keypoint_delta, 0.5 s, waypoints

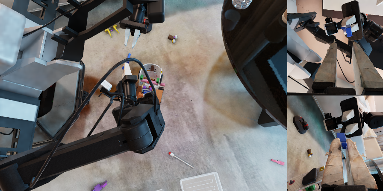R -68 672 357, -12 1 99, 33 -94 5, 5. L -56 662 455, -24 20 -95, 97 5 -23, 24. Camera 987, 0 94 33, 100 0 0

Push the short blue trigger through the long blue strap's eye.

R501500499501495500498505499 L507511483500499501512478493
